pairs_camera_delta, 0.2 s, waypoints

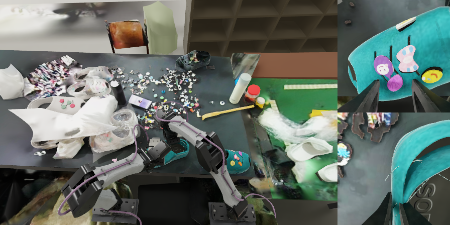R 25 162 1022, 12 52 84, 28 80 -53, 6. L -68 228 940, 4 13 99, 100 0 -4, 39. Camera 1007, 0 -55 -83

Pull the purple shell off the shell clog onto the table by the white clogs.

R: grip=-6 | L: position x=-1 y=+6 z=+4 rotation rx=-0.9 ry=+0.3 rz=+0.7 grip=+1
